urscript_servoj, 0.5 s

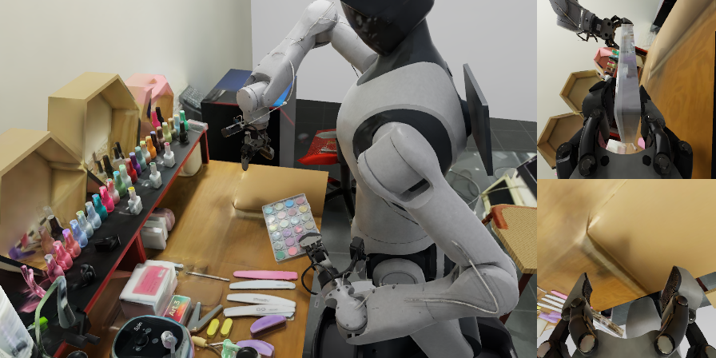R joints -142 64 135 -103 116 57 -6, 397 -141 140, 5 -2 -100, -52 -85 -1, 95. L joints 132 -71 -91 -103 141 29 65, 172 138 98, 56 -81 17, -16 -30 -94, 25. Camera 88 950 890, 19 -79 -58, -97 -23 0
servoj([-2.4742, 1.1197, 2.3520, -1.7909, 2.0209, 0.9973, -0.1110]) # right
rq_move(53) # right
servoj([2.3004, -1.2339, -1.5888, -1.7971, 2.4686, 0.5082, 1.1411]) # left
rq_move(203) # left

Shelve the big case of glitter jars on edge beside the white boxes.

servoj([-2.3810, 1.1573, 2.2252, -1.7890, 1.9529, 0.9243, 0.0446]) # right
rq_move(54) # right
servoj([2.3046, -1.2417, -1.6010, -1.8128, 2.1975, 0.3394, 1.1093]) # left
rq_move(255) # left
